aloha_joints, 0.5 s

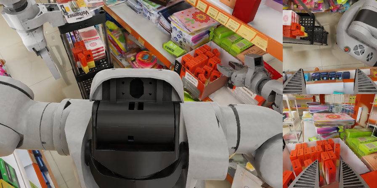R joints -108 -46 30 -125 48 -31 13, 531 -351 132, 86 28 -43, 31 -95 0, 50. L joints -113 61 163 -134 -71 72 -45, 357 317 307, 16 1 -99, -86 -50 -14, 119. Camera -203 -15 840, 63 3 -78, 3 -100 -2
[-1.979, 1.068, 2.852, -2.345, -1.241, 1.261, -0.779, 0.99, -1.882, -0.802, 0.525, -2.182, 0.839, -0.540, 0.221, 0.41]

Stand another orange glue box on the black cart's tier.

[-1.979, 1.068, 2.852, -2.345, -1.241, 1.261, -0.779, 0.99, -1.870, -0.800, 0.517, -2.173, 0.835, -0.541, 0.216, 0.30]
